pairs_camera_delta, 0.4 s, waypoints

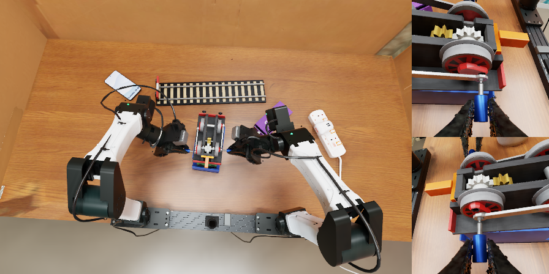R 88 44 771, -80 19 57, 13 -87 47, 11. L -72 41 784, 76 40 51, -14 87 -47, 11. Camera 901, 1 -31 -95

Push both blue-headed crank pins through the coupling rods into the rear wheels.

R: position x=+0 y=+0 z=-7 rotation rx=+0.0 ry=+0.0 rz=+0.1 grip=-11 | L: position x=+0 y=-1 z=-4 rotation rx=-0.3 ry=-0.2 rz=-0.3 grip=-11
